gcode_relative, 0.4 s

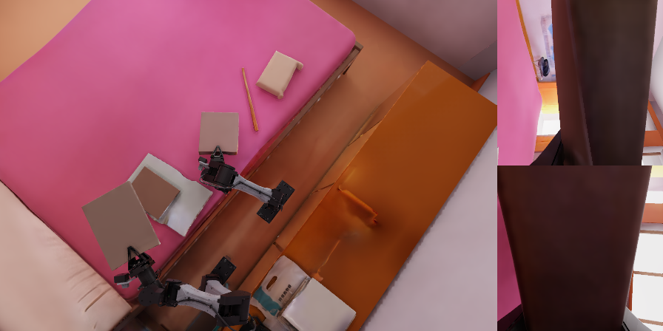R 403 -266 294, 61 -77 -20, 12 -17 98, 45. L 326 274 653, 94 -32 4, -4 2 100, 21. Camera 56 -87 1728, 12 -15 -98, -79 -62 0

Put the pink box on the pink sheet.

T1 G91 G1 X-0.2 Y-0.4 Z0.5 A0.0 B0.2 C-0.2 S4.1
T2 G91 G1 X0.0 Y0.0 Z0.0 A0.0 B0.0 C0.0 S0.0
